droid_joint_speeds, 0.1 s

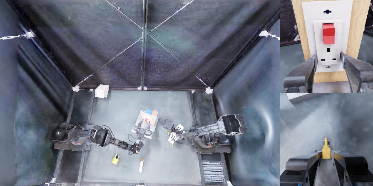R joints 2 -8 63 -44 22 80, 39 -220 11, 24 30 -92, 78 -62 0, 15. L joints -13 40 9 95 85 -139, 107 -29 114, 94 -35 -1, -35 -94 1, 42. Camera -219 18 1251, 44 0 -90, 2 -100 1

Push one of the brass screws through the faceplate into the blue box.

[0.00, 0.00, 0.00, 0.01, 0.00, -0.03, 1.00, 0.00, 0.00, 0.00, 0.00, 0.00, 0.00, 0.99]
